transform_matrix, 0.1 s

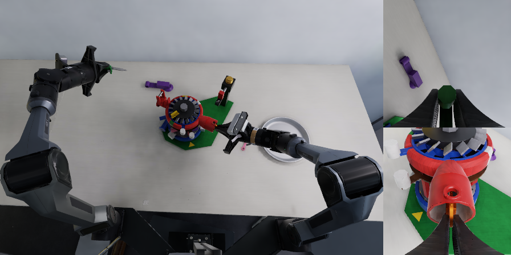R 327 -57 130, 38 78 -49, 91 -42 2, 3. L 473 346 266, 75 -31 -58, 50 -31 81, 14. Camera -17 24 871, 42 2 -91, 5 -100 0
right matrix: 0.190 0.905 0.380 0.327 0.455 -0.425 0.783 -0.057 0.870 0.024 -0.493 0.130; gripper: 0.003
left matrix: 0.433 0.497 0.752 0.473 0.898 -0.308 -0.313 0.346 0.077 0.811 -0.580 0.266; gripper: 0.014

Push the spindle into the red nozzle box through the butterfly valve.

right matrix: 0.191 0.905 0.380 0.327 0.455 -0.425 0.783 -0.057 0.870 0.024 -0.493 0.130; gripper: 0.000
left matrix: 0.569 0.210 0.795 0.473 0.727 -0.581 -0.367 0.285 0.384 0.787 -0.483 0.337; gripper: 0.000
